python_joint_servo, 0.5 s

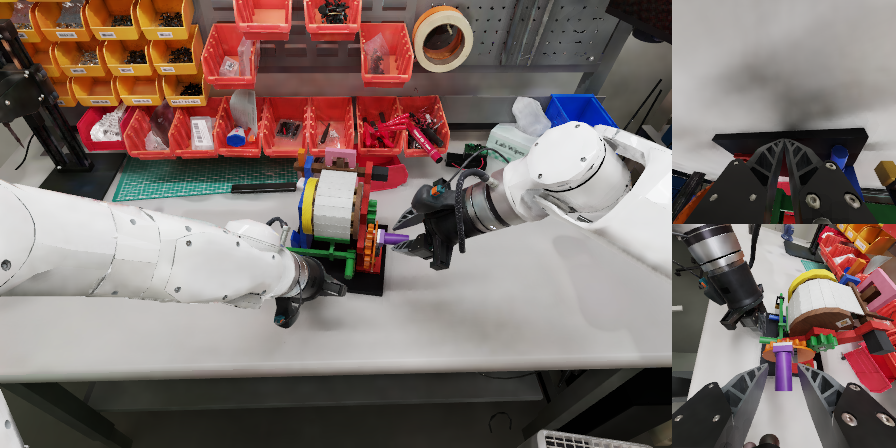R joints 25 -47 -24 -85 60 18 49, 529 -27 155, 22 64 -74, 97 -3 26, 34. L joints -46 -64 70 -109 30 -6 -9, 515 107 24, 48 -26 -84, 31 95 -11, 0. Camera 85 38 672, 67 7 -74, 10 -99 0
right.servo_j([0.445, -0.820, -0.427, -1.490, 1.054, 0.308, 0.851])
right.gripper.move(0.034)
left.servo_j([-0.801, -1.117, 1.220, -1.907, 0.526, -0.103, -0.166])
left.gripper.move(0.000)

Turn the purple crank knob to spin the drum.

right.servo_j([0.437, -0.828, -0.427, -1.486, 1.055, 0.307, 0.843])
right.gripper.move(0.000)
left.servo_j([-0.785, -1.122, 1.231, -1.915, 0.526, -0.119, -0.166])
